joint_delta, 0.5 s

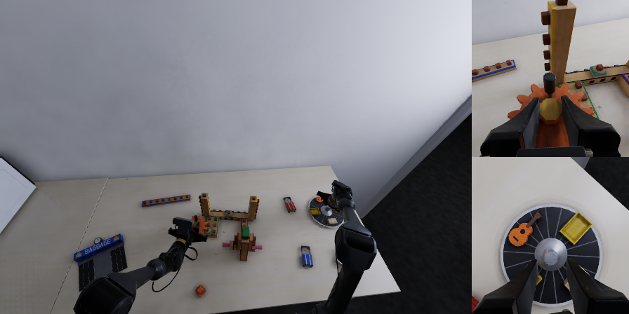R joints -21 125 -96 -10 47 26, 466 -512 85, 29 -24 -93, -65 -76 -1, 34. L joints -29 93 -29 -26 -28 13, 360 158 122, 83 -21 -52, -23 -97 3, 28. Camera -40 7 971, 69 -4 -72, -3 -100 2

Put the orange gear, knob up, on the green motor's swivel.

R500500500500500500501 L434563460482459503486
